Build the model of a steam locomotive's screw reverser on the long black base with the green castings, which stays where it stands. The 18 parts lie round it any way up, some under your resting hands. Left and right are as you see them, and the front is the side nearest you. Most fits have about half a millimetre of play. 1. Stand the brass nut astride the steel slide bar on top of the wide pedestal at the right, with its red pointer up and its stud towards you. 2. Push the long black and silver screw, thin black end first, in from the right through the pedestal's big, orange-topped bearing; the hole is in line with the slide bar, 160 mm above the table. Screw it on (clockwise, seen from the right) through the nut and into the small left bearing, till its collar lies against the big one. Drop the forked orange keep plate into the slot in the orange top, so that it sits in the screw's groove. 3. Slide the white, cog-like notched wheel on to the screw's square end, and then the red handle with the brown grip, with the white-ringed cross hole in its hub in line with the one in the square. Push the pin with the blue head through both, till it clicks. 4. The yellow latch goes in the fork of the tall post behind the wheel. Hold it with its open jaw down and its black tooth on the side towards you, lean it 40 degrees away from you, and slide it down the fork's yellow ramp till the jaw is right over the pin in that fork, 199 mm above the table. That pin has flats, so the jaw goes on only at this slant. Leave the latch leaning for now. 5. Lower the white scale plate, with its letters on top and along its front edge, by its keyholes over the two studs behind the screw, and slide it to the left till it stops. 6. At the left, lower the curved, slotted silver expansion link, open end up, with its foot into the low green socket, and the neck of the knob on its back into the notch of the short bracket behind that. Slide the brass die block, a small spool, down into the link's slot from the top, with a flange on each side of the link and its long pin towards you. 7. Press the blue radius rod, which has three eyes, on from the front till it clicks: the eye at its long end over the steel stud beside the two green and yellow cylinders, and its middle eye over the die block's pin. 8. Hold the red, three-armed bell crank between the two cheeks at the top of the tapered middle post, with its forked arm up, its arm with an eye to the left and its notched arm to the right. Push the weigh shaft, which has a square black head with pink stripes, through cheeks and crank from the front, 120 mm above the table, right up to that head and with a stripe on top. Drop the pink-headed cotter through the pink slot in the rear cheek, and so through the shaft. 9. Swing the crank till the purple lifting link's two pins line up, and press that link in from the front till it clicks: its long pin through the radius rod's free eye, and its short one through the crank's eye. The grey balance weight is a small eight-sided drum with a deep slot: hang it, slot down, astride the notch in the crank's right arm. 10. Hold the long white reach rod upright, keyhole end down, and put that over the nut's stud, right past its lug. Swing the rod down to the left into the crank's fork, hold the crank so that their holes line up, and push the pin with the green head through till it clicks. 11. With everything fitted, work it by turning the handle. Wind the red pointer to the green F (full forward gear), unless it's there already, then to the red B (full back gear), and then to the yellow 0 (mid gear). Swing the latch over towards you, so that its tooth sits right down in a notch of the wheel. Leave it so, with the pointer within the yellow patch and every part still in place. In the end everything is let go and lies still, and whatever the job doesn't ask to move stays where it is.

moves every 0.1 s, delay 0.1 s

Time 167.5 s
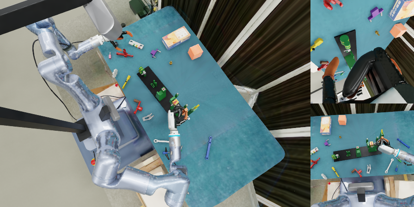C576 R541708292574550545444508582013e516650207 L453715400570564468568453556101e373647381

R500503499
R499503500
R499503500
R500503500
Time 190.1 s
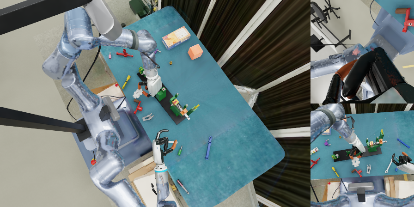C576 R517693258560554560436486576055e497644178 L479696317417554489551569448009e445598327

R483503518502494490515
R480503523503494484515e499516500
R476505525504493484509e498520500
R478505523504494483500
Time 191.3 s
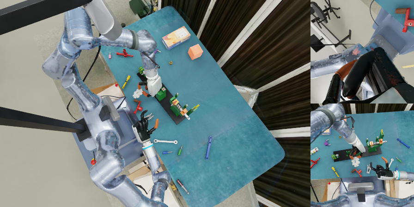C576 R493698283567495574430529565069e497664181 L479696317417554489551569448009e445598327

R484503517504501482500
R484504517504502483500
R484504517504502483500
R484503517504502482500
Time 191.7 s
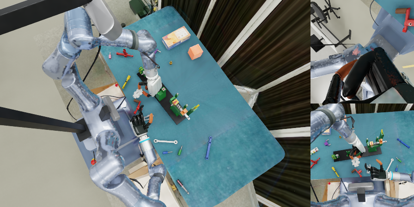C576 R487700290564472572442544568069e493671182 L479696317417554489551569448009e445598327

R485502517503503482500
R485502516503504483500e481520499
R486503516503505483500e478521499
R486503516503505482500
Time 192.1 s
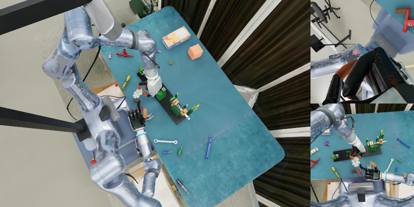C576 R480701297556452567458554573069e488678182 L479696317417554489551569448009e445598327

R486502516503505483500
R486502515503505483500
R488500515502505484500
R492499515502505487500
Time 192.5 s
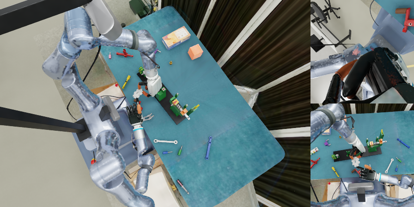C576 R474702303546436562479560577069e481685183 L479696317417554489551569448009e445598327

R495498511501504491500e484512503
R501491512501502496500
R506484515501501497500
R504488510
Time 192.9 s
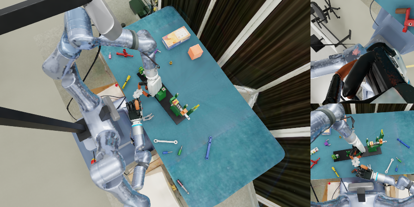C576 R474700308541431559490561579069e476689184 L479696317417554489551569448009e445598327

R501496503
hold
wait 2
R501498502
R501496504
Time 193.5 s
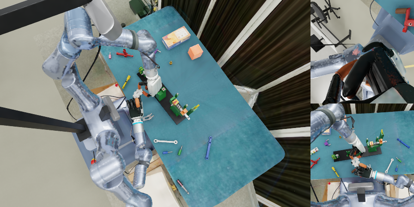C576 R474698310541430559490560579069e478689186 L479696317417554489551569448009e445598327

R501495504
R501496504
R502496503
R502496503
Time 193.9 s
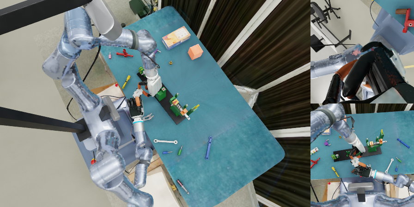C576 R475697311540430559490560579069e480689186 L479697317417554490551569448009e445598327

R501497501
hold
hold
hold
R500499501500500501493
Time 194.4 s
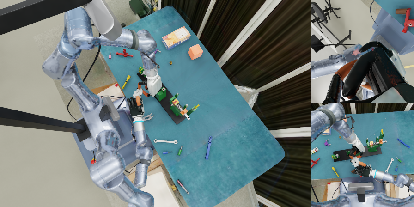C576 R475696312540430559490560579069e480689187 L479696317417554490551569448009e445598327

R500499501500500501492
R500500500500500500460
R500500500500500500460
R500501500500500500460
